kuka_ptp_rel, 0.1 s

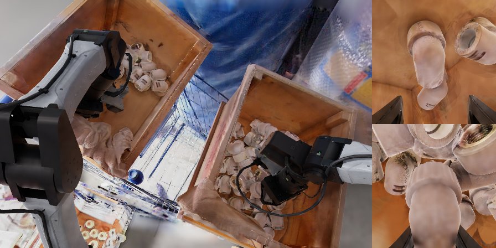R joints 56 119 77 -44 -19 32, 170 -49 -6, -23 23 -94, 38 -87 -31, 32. L joints -7 124 103 -80 -38 67, 388 456 102, -7 63 -77, -98 -18 -7, 58. Camera 62 178 704, 42 -1 -91, -1 -100 1

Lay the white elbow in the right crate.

R: PTP_REL {A1 -0.04, A2 -0.07, A3 0.07, A4 0.06, A5 -0.03, A6 -0.17}
R: GRIP(21.1)
L: PTP_REL {A1 -0.04, A2 -0.04, A3 -0.28, A4 -0.25, A5 -0.10, A6 0.04}
L: GRIP(58.6)
